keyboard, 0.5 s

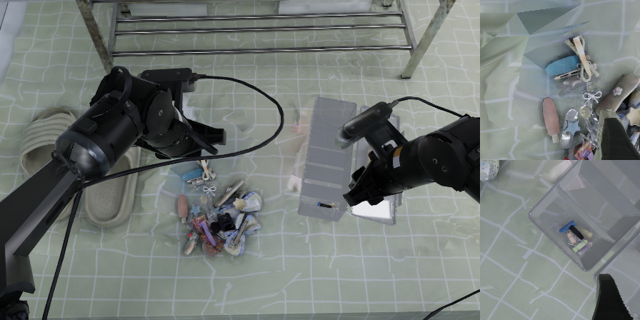R 197 610 270, -13 96 24, 83 -2 55, 30. L -81 603 324, 16 96 25, 99 -15 -6, 20. Camera 761, 0 89 45, 100 0 0

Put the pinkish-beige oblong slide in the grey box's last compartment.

R> a64 f8 w31 k2 e6 j2 x5 L> a68 r10 s14 i4 q1 x1
